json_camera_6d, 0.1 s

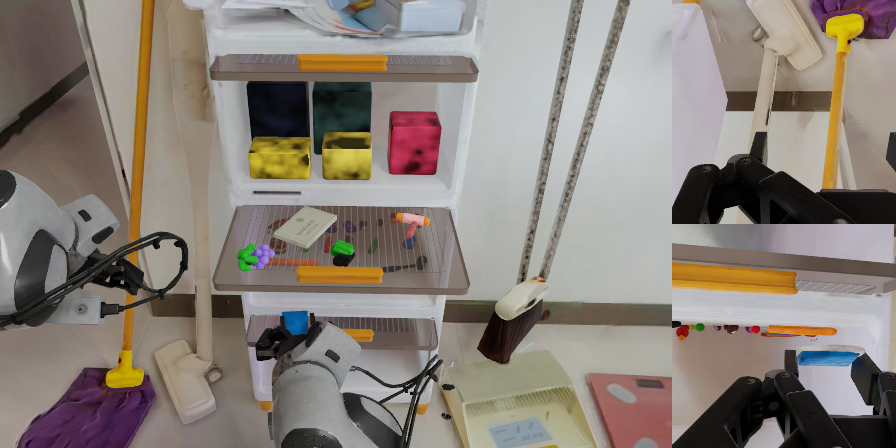R -65 168 915, -12 -26 96, -99 9 -10, 46. L -382 110 908, 2 42 91, -100 -2 4, 89. Camera 947, 0 -83 -56
{"right": {"position": [-0.065, 0.168, 0.915], "rotation": [0.061, 0.962, 0.265, -0.991, 0.090, -0.098], "gripper": 0.046}, "left": {"position": [-0.382, 0.110, 0.908], "rotation": [-0.036, 0.905, -0.424, -0.999, -0.023, 0.036], "gripper": 0.089}}

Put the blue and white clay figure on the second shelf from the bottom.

{"right": {"position": [-0.072, 0.143, 0.948], "rotation": [0.032, 0.954, 0.299, -0.996, 0.056, -0.072], "gripper": 0.006}, "left": {"position": [-0.382, 0.110, 0.908], "rotation": [-0.036, 0.905, -0.424, -0.999, -0.023, 0.036], "gripper": 0.089}}
